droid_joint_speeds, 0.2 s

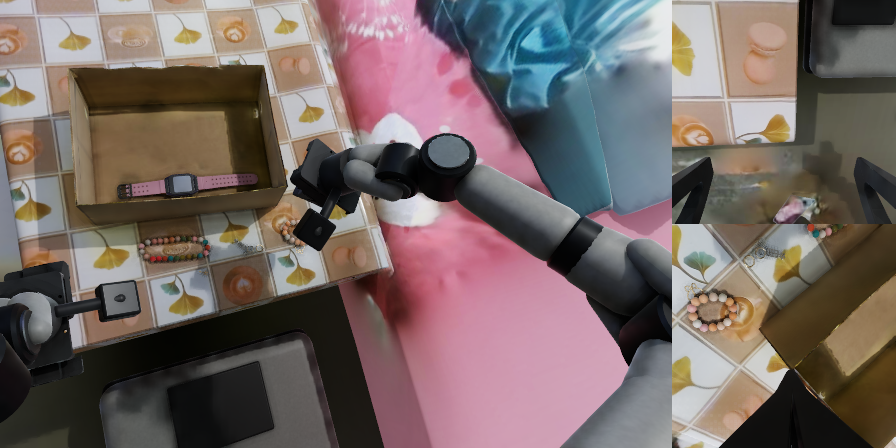R joints -62 69 -73 -106 -20 -24 -42, 409 -175 158, 16 36 -92, 57 72 39, 0. L joints -54 73 -76 -142 -5 58 -59, 288 176 131, -5 -1 -100, -100 -1 5, 89. Camera 213 5 798, 19 -32 -93, -26 -93 27

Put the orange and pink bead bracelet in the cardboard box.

[0.01, 0.00, -0.03, -0.01, -0.15, -0.05, -0.15, 0.76, 0.00, 0.00, 0.00, 0.00, 0.00, 0.00, 0.00, 0.01]
